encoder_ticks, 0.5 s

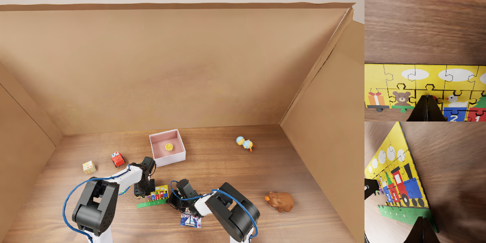R joints 38 105 33 24 -22 69, 258 32 14, 26 68 -68, -27 -63 -73, 2. L joints -19 110 64 -46 -1 -26, 302 143 15, -2 1 -100, 13 -99 -1, 3. Camera -47 -32 909, 70 -3 -72, -6 -100 -1
2483,3240,2422,2326,1793,2833,2,1828,3297,2779,1529,2041,1747,3

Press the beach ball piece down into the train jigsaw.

2486,3240,2421,2320,1803,2836,3,1825,3264,2781,1527,2043,1749,2
